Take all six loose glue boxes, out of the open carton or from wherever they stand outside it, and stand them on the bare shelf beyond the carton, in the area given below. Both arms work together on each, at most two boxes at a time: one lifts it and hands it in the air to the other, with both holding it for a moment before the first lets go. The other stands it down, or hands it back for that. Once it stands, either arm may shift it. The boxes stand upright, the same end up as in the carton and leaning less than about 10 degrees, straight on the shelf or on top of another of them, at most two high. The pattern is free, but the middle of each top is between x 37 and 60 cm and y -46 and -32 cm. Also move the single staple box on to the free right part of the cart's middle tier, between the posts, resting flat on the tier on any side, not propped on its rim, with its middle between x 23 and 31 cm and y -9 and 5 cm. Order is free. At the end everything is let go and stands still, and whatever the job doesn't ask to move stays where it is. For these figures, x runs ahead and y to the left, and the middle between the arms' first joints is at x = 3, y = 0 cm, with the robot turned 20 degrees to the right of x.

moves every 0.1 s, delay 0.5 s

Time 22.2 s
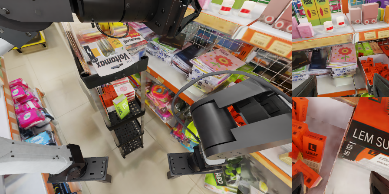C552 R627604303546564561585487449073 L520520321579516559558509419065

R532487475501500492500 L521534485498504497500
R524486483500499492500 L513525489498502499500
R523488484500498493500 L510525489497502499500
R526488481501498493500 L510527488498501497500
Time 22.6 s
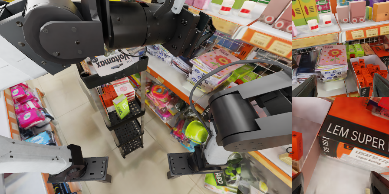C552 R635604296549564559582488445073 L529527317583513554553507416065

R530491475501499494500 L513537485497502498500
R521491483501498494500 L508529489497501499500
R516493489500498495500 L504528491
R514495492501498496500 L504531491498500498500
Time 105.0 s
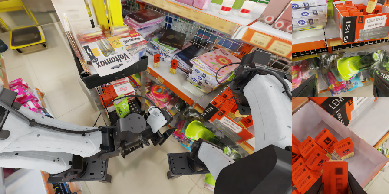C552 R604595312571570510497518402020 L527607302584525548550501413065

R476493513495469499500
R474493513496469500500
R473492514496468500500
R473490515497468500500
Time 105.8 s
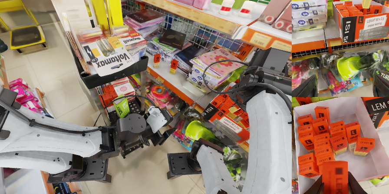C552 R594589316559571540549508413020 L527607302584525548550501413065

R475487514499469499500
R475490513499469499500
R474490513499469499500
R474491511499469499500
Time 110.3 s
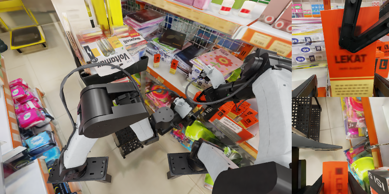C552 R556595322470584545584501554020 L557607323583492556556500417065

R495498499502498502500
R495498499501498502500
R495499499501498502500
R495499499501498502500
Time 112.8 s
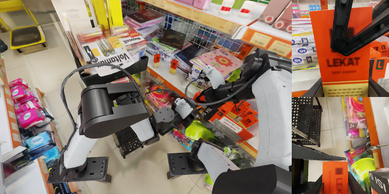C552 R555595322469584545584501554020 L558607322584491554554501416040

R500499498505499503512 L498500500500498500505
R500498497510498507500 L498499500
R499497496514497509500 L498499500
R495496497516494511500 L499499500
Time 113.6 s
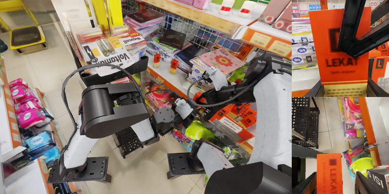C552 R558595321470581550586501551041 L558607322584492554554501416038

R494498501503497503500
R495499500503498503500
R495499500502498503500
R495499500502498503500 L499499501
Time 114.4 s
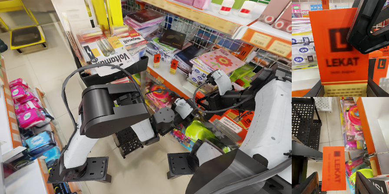C552 R557594320463573557584499555041 L558607323583492555555501417038

R495500500501499504500
R495500500501499504500
R495500500501498504500
R495500500501498504500
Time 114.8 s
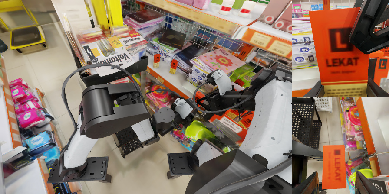C552 R557594320463573557583498555041 L558607323583492556556501417038

R495500501502499503500
R496500501502499503500
R495500500501499504500
R496499501501499504500
R496499501501499504500
R496499501501499504500
R496499501501499504500
R496499501501499504500
R497499501501499503500
R498500500
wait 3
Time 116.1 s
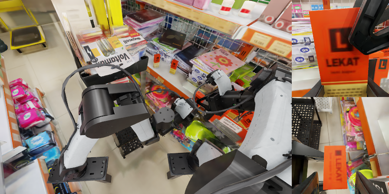C552 R557594320463573558583499555041 L558607323583492556556501417038

R499502501499500501495
R498502502498500502495
R498502502497500502490
R498501501497501501490
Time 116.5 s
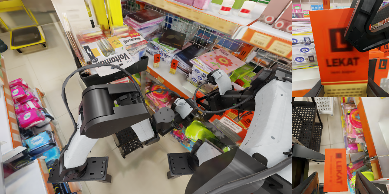C552 R556593320461571558583500556041 L558607323583492556556501417038

R499500500498500501490
R500500500499501500490
R500500501499500499490
R499500500500500499490
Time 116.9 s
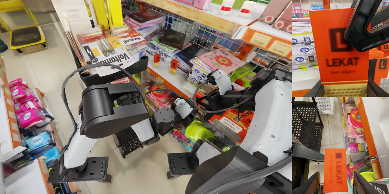C552 R556594320461571558583501556035 L558607323583492556556501417038

R500500500499501500490
R500500500499501500495
R500500500499501500495 L500500500500500500527
R500500500499501500495 L500500500500500500527
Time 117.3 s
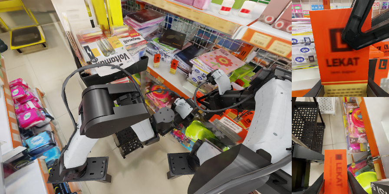C552 R556594321460572557583503556021 L558607323583491556556501417038

R500500500499500500505 L500501500500500500515
hold
hold
hold
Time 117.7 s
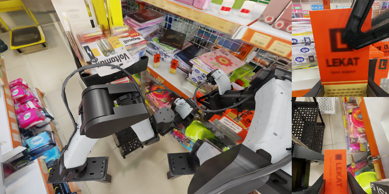C552 R556594321460572557583502556020 L558607323583491556556501417044

R504501509 L488502491498501504500
R508503519499500499500 L476502483496502508500
R509503519 L474499482496502507500
R502506525498503499500 L474489479496503504500
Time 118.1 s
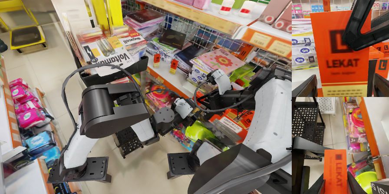C552 R556594321459572557583503555020 L558607323583491556556501417065

R497507532498503498500 L472495474494503507500
R493511531496505500500 L470498473494504508500
R491517529493508501500 L470494474494503505500
R490521530492509501500 L470496475493503505500
R489521532492509501500 L469499473492503507500
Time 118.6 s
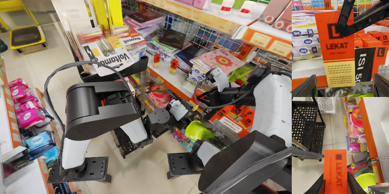C552 R558596326459572555582504557020 L551608320583500556556502417065

R495516520493509501500 L479497481495502503500
R495516521494509501500 L480496483495502502500
R494514528497509499500 L477503482494502505500
R490517535496508499500 L472502478493502506500
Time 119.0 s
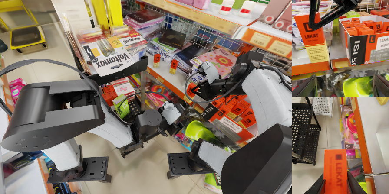C552 R554599338460573555582501558020 L541608312584511553553504415065

R495513522496508500500 L482497484496501502500
R497508526498508499500 L490499491
R497502535501509498500 L495505496
R494504543500508498500 L495508497497500501500
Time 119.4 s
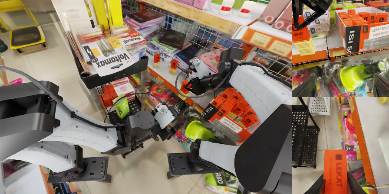C552 R551604348462575554584503554020 L533608307584521550551503414065

R498498533501508498500 L496507497
R501493536503508499500 L496507496
R501491543504509499500 L496506497
R500492552504509498500 L496507497
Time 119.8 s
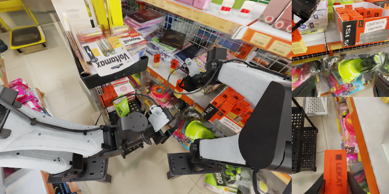C552 R547610356465578552587506550020 L528606303584524549550503413065

R500492536503507498500 L496506497
R500490536504507498500 L496506497
R499487543505508499500 L496506497
R497487552506508499500 L496506496
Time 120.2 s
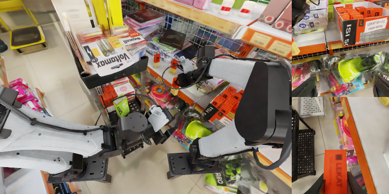C552 R545614365468579552589507545020 L528606303584524549550502413065

R499489538505507499500 L496506497
R498489537505506499500 L497505497
R495487542506506499500 L497504497
R492486551506507499500 L497504497
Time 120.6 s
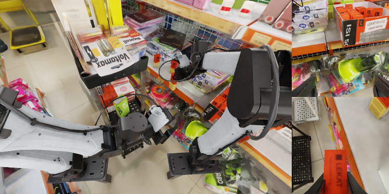C552 R543615376471579553592506540020 L528606303584524549550502413065

R495488537505506499500 L498503497
R496489537505506499500 L498502497
R495489541506506499500 L498502497
R491489549506506499500 L498502497
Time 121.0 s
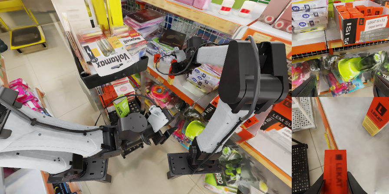C552 R542615387474579556593506535020 L528607303584525549550502413065

R490493549506507499500 L498502497
R491494545506507499500 L498502497
R495494536505506499500 L499502498
R497496530504505499500 L499502498
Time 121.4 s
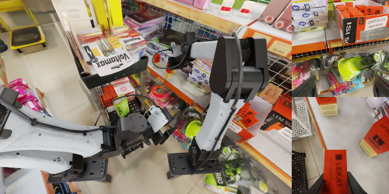C552 R539614399476577559595505532020 L528607302584525549550502413065

R498497526504505499500 L500502498
R499496520504504499500 L500502498
R499500515503503499500 L500501498
R500500514504503499500
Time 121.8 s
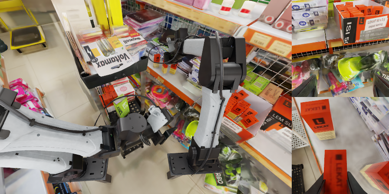C552 R534615412478575562596504529020 L527607302584525549550501413065

R500500514505503499500
R500498512504503499500
R500500509503502499500
R501502508503502499500
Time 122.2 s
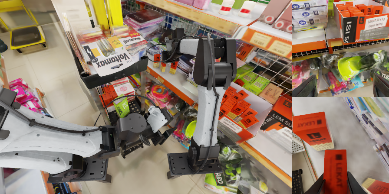C552 R533617417479575563596504527020 L527607302584525549550501413065

R501504508503502498500
R501508506
R501510504
R502510502
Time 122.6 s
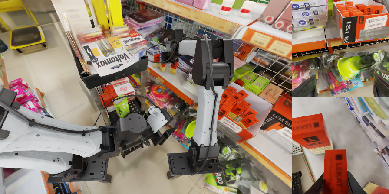C552 R533619419480574564597504526020 L527607302584525548550501413065

R502508501
R502508501
R502508501
R502508501
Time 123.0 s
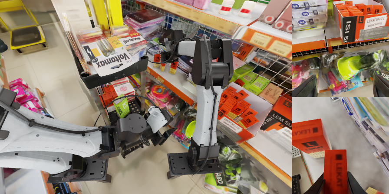C552 R532619421480572566597504526021 L527607302584526548550501413065

R502508501
R502508501
R502508500
R502508499
R502508499
R502508499
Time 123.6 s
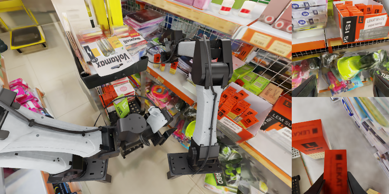C552 R532619421480572567597503526021 L527607302584526548550501413065

R502508499
R502507499
R502507499
R502507499
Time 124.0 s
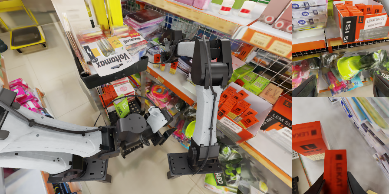C552 R532619422481571567597502525021 L527607302584526548550501413065

R502507499
R502507499
R502508499
R502508499
R502507499
R502507499
R502507499
R502507499
R502507499
R502507499
R500503499499500500524
R499498499500500500524
R498495500501499501514
R497484501503499501500
R498472495504498502500
R499461489504497502500
R498451477506494504500
R497435472511492506500
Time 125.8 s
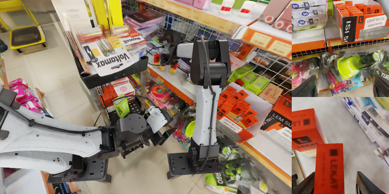C552 R533623421482574565597502524044 L527607302584526548550501413065

R494428472514490508500
R498436470514492508500
R503451465512495507500
R507461461510497506500
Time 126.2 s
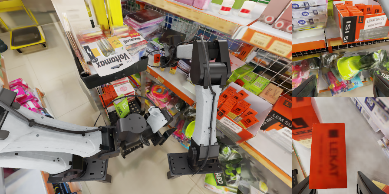C552 R533627417483577561597503524044 L527607302584526548550501413065

R514464464509504504500
R521464467508511502500
R522464478508512502500
R529462481508517501500
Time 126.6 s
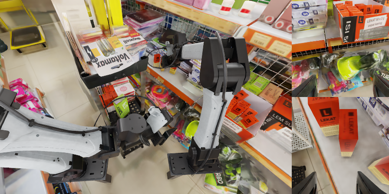C552 R533617406476573564596506528044 L527607302584526548550501413065

R534461481508522500500
R527463487507518500500
R529460487508518501500
R532460482507520501500
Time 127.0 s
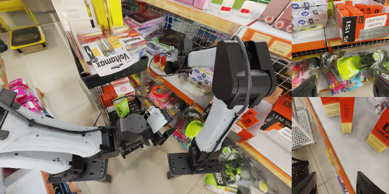C552 R536616392478572566597508524044 L527607302584526548550501413065

R530462482507518501500
R530457482508518501500
R532458477508518501500
R533459475508519501500
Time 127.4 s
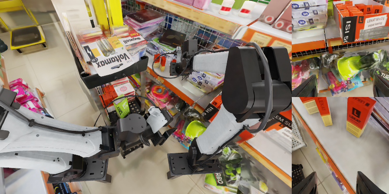C552 R544613386491571569600506507044 L527607302584526548550501413065

R532459472509518501500
R531463469508517501500
R532466466507517500500
R523469477508512500500
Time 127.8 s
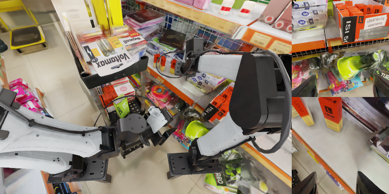C552 R552608380504572570599505489044 L527607302584526548550501413065

R522472475508511500500
R523476469506511500500
R527476462506513500500
R520475474508510500500
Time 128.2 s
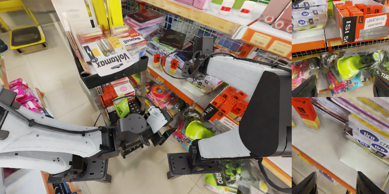C552 R561603370516571568596505472044 L527607302584526548550501413065

R521479474507510500500
R523484470505511500500
R528485464504513499500
R520482475506509499500
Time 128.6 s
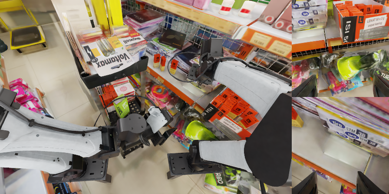C552 R568600360525571566592504461044 L527607302584526548550501413065

R524485478505511500500
R529490477503514500500
R530491477502515500500
R531489476502516501500
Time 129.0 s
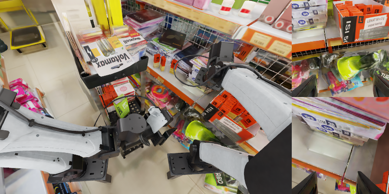C552 R575599351533571562587504450044 L527607302584526548550501413065

R534488475502517502500
R531485479504516501500
R526480477506512501500
R522477471507510500500
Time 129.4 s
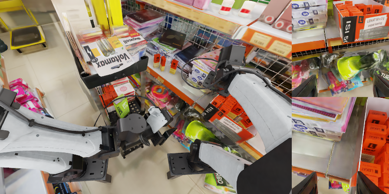C552 R583599343541572556579502439044 L527607302584526548550501413065

R521473466508509500500
R511474479508503499500
R508476478508500499500
R508477474507499499500
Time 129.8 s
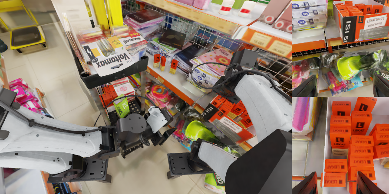C552 R594602335548576543566501425044 L527607302584526548550501413065

R510475466508501498500
R504478480507497497500
R506481481507497496500
R510484477507498496500
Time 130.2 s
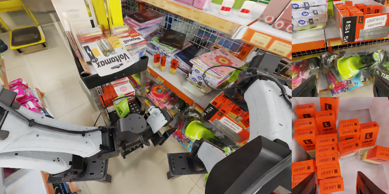C552 R601600324552577537555503416044 L527607302584526548550501413065

R512485472506500496500
R513495490504500495500
R514503507502500494500
R514505513501503494500
